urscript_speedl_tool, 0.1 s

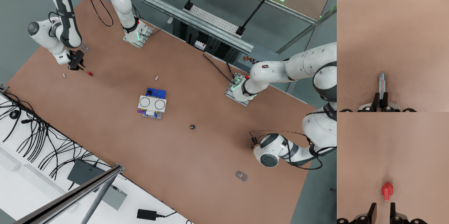R -660 855 515, 0 100 1, -39 1 -92, 22. L 652 955 -57, 47 86 18, 37 -1 -93, 8. Camera 971, 0 98 19, 100 1 0

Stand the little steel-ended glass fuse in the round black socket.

speedl(in_tool([0.000, 0.000, 0.000, 0.00, 0.00, 0.00]), a=5) # right
rq_move(193) # right
speedl(in_tool([0.076, -0.016, -0.147, -0.08, 0.05, 0.33]), a=5) # left
rq_move(255) # left
